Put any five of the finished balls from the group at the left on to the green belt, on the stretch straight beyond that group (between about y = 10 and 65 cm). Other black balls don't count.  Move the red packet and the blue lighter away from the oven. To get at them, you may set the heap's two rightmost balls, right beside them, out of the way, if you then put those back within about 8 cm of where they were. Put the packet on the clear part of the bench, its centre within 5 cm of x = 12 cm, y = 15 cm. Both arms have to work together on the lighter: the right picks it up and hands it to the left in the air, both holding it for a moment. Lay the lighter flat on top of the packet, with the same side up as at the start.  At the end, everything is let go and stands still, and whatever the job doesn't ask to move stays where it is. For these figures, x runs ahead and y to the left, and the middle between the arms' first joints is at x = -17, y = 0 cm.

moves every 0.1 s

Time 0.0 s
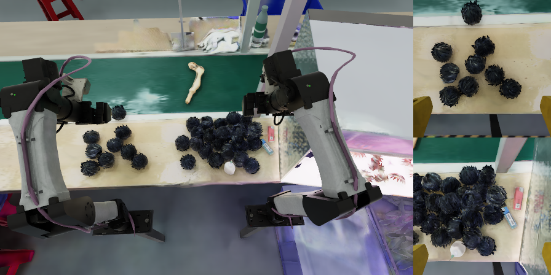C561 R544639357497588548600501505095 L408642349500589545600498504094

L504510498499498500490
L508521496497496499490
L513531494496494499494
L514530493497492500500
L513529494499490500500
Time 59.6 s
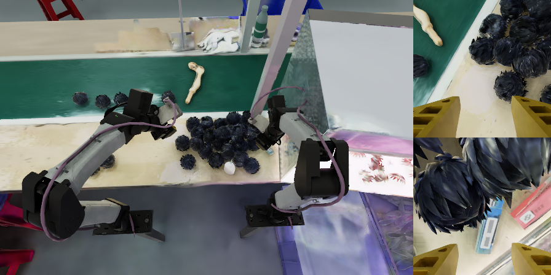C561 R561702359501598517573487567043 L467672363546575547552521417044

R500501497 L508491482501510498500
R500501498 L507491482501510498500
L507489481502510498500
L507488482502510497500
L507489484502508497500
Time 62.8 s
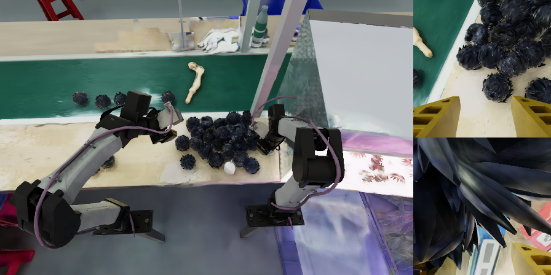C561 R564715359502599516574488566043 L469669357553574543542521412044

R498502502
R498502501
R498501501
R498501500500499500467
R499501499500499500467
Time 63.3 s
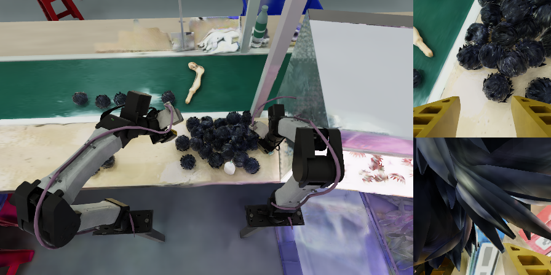C561 R564715360502599517574487566025 L469669357552574543542521412044

R499501499500499500482
R500501499499500500490
R499500499499500500490
R499501498499500500490
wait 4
R499500490
R497499481
R496496475
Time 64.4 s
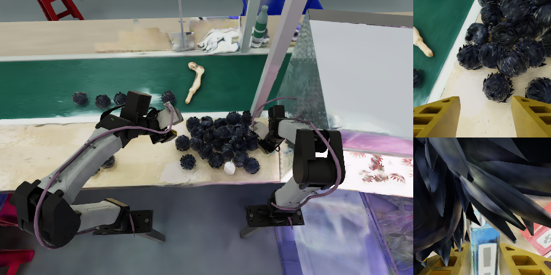C561 R564716358502598518574486566021 L469669357552574543542521412044

R495493470
R496481478
R497470485500501500490
R497450490501503500490
R497434493502505501490
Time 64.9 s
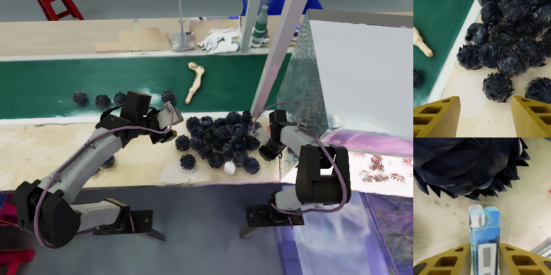C561 R563708349501599514574490566021 L469669357552574543542521412044

R489426497502511503490
R481428495500516504490
R471448494496521507490
R467465494494525508490
R465479497494528509490
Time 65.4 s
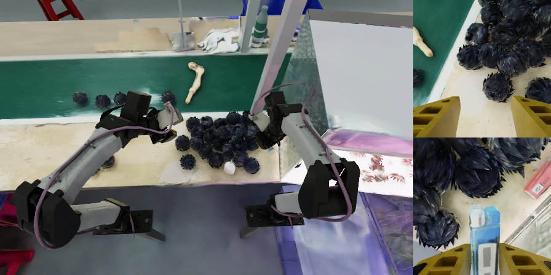C561 R554688350499599513585494552021 L469669357552574543542521412044

R463487503495529510490
R462489509497530510490
R461488513499531511490
R460487516500532511490
R459486516500532511490
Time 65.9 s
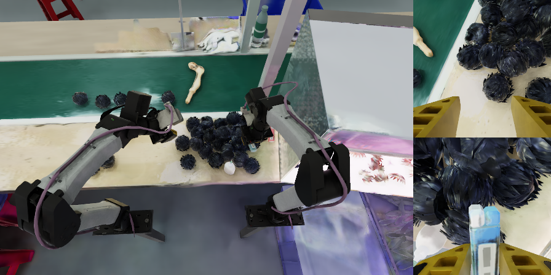C561 R541688352494600506596505526021 L469669357552574543542521412044

R458486517500531511490
R458486518500531511490
R458486519499531510490
R458486519498531510490
R457486519497531509490
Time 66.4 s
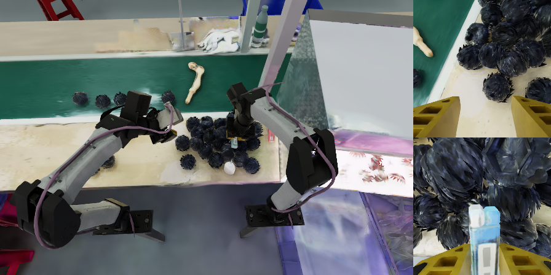C561 R525687356486599503598514489021 L469669357552574543542521412044

R457487517496530509490
R457487517495530508490
R458487516494530507490
R459487516493529507490
R460487514493529506490
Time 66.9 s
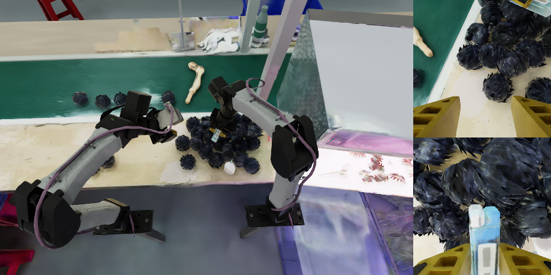C561 R510686362481598500590518459021 L469669357552574543542521412044

R460487513492529506490
R460487512491529506490
R461487511491528506490
R465488509491526505490
R472489506493521504490
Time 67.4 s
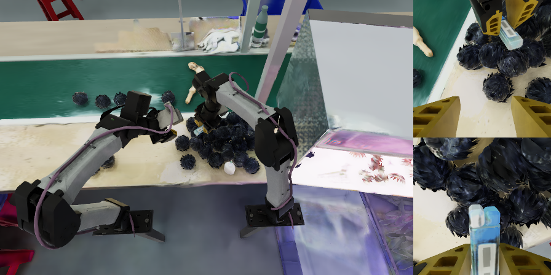C561 R495686367474597495569515429021 L469669357552574543542521412044

R477489505494518504490
R481489505495515503490
R482489505496513503490
R484490505498511503490
R486490503498509503490
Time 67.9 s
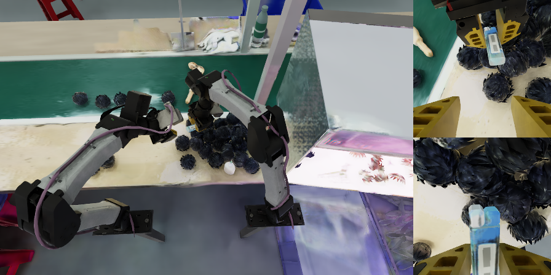C561 R489685368471595492557511418021 L469669357552574543542521412044

R489490503499507502490
R489490504500506502490
R488490504500506502490
R487491504499506502490
R489490504500505502490
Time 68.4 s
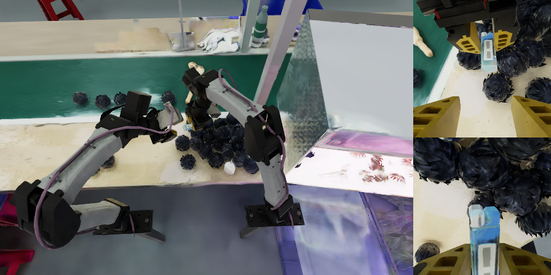C561 R486685369470595492550509414021 L469669357552574543542521412044

R492491503501504502490
R495491501
R496491501
R496491501
R496491501
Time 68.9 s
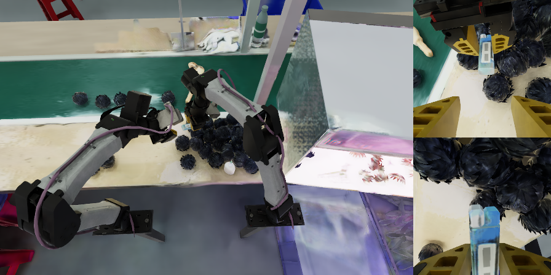C561 R485685369469595492548508413021 L469669357552574543542521412044

R496491501
R497491502
R498492503
R499493502
R500495501
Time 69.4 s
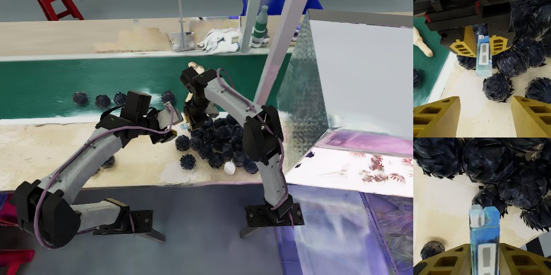C561 R484684369469595493548509413021 L469669357552574543542521412044

R501496501
R501496501
R500496501
R500496501
R500496501
R501497500
R501498500
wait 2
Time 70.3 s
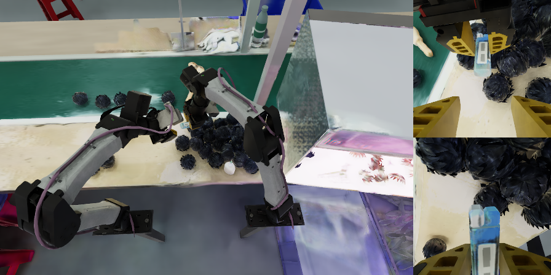C561 R484683369468594494548510413021 L469669357552574543542521412044

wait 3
R500502500
R500502500
hold
hold
L506507506501500501500
L512513511502501502500
L512513511502501502500
L510513511
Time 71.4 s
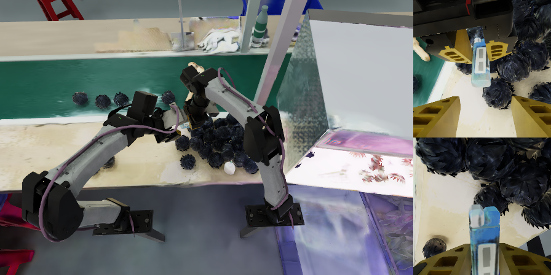C561 R484683369468594494548510413021 L472672360552574542540522411044

L507510511503499501500
L508510510503499501500
L507511509
L505509507
L503508506
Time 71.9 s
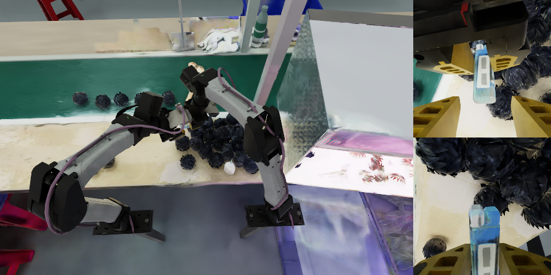C561 R484683369468594494548510413021 L476675363552574544539525411044

L503507505
L503509505
L504509505
L502508503
L501505502
